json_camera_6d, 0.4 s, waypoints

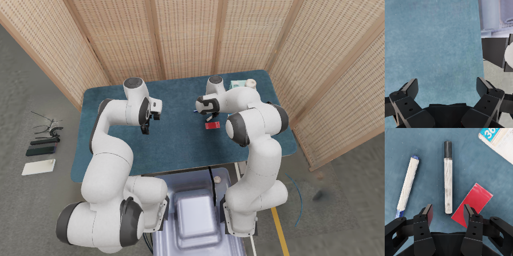R 118 -96 1359, -1 47 88, 65 67 -35, 47. L -222 -15 1057, -1 47 88, -2 88 -47, 85. Camera 1231, 0 -47 -88
{"right": {"position": [0.118, -0.096, 1.359], "rotation": [0.760, -0.572, 0.308, 0.650, 0.673, -0.353], "gripper": 0.047}, "left": {"position": [-0.222, -0.015, 1.057], "rotation": [1.000, 0.023, 0.001, -0.020, 0.882, -0.472], "gripper": 0.085}}

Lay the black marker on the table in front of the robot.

{"right": {"position": [0.119, -0.073, 1.403], "rotation": [0.760, -0.572, 0.309, 0.650, 0.673, -0.353], "gripper": 0.034}, "left": {"position": [-0.222, -0.015, 1.057], "rotation": [1.000, 0.023, 0.001, -0.020, 0.882, -0.472], "gripper": 0.085}}
